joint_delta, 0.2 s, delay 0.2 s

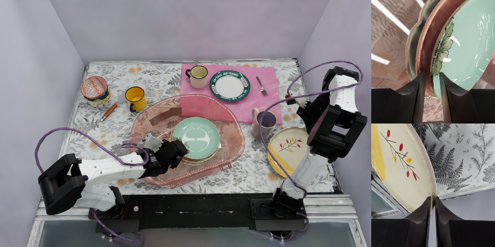R joints -26 114 99 -90 -10 -83, 277 -447 119, -14 26 -96, 81 -53 -26, 4. L joints -60 74 36 -19 -29 -106, 203 58 70, 66 -16 -73, 57 -51 64, 19. Camera -186 20 958, 51 2 -86, 0 -100 -2

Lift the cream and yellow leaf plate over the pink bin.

R499499502475499500496 L499507513497507503508
